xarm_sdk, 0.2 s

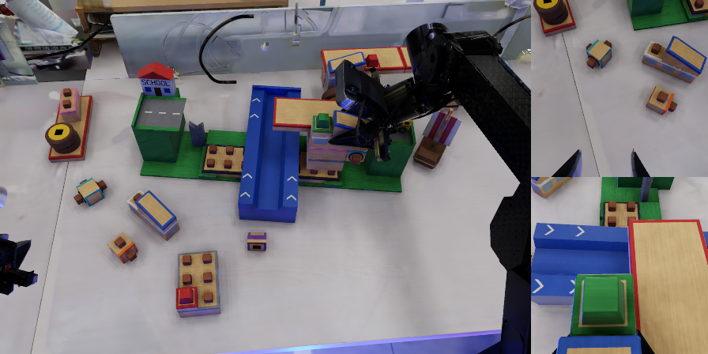R 473 -132 142, 7 76 -65, 100 -7 3, 31. L 259 314 175, 68 -18 -71, -26 -96 0, 31. Camera -2 0 710, 56 -2 -83, -2 -100 1
right.set_servo_cartesian([473.1, -132.2, 142.4, 177.3, -49.6, 87.9])
right.set_gripper_position(301)
left.set_servo_cartesian([259.0, 314.3, 175.2, -179.8, -44.6, -15.4])
left.set_gripper_position(298)

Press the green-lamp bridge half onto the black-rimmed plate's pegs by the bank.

right.set_servo_cartesian([473.4, -132.4, 139.8, 177.9, -49.5, 87.0])
right.set_gripper_position(0)
left.set_servo_cartesian([259.2, 314.4, 175.2, -179.9, -44.6, -15.4])
left.set_gripper_position(304)
